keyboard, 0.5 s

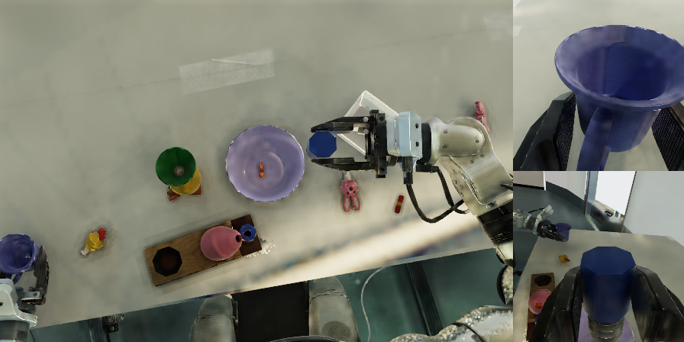R 79 579 160, -100 4 -1, -1 -16 99, 33. L -362 761 35, -7 31 95, 100 8 5, 48. Camera 822, 0 98 22, 100 0 0

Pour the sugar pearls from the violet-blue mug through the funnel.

R> x33 L> d44 r28 w48 k4 e17 j11 x44
